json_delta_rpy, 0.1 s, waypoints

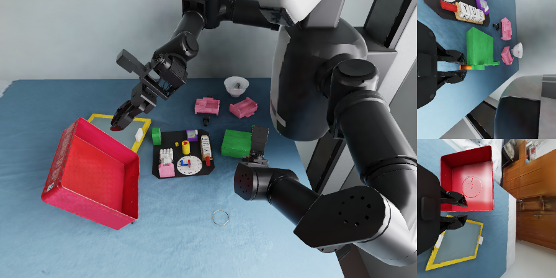R 601 85 207, 76 13 -64, 17 -99 -1, 24. L 141 72 25, -20 -76 -61, -97 25 1, 14. Camera 315 703 724, -1 -73 -68, -100 1 0

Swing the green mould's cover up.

{"right": {"position": {"x": -0.2, "y": 0.1, "z": -0.4}, "rotation": {"roll": -0.4, "pitch": -0.3, "yaw": 0.7}, "grip": 0.27}, "left": {"position": {"x": 5.6, "y": -6.2, "z": 1.0}, "rotation": {"roll": -0.1, "pitch": -0.4, "yaw": 0.7}, "grip": 0.00}}
